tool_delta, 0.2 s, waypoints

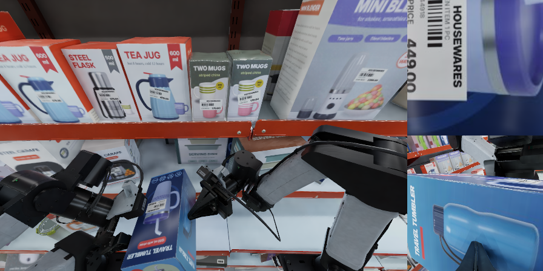R -30 391 160, -79 -1 -61, -59 24 77, 0. L -156 418 147, 70 71 -1, 9 -11 -99, 81. Camera 883, 0 64 77, 100 1 0

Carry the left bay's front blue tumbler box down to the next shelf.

R520521483472507484500 L552499491493534501501
